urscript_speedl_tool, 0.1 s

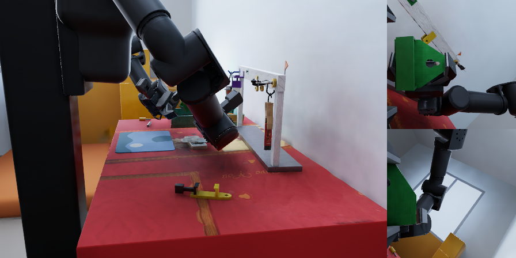R -16 163 1133, -44 -37 81, 40 73 55, 77. L -34 190 1169, 67 -16 -73, -47 67 -57, 98. Camera 334, 0 24 97, 100 0 0

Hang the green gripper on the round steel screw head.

speedl(in_tool([-0.004, 0.001, 0.000, 0.00, 0.00, 0.00]), a=5) # right
rq_move(168) # right
speedl(in_tool([0.003, -0.002, 0.046, 0.01, 0.04, 0.07]), a=5) # left
rq_move(21) # left
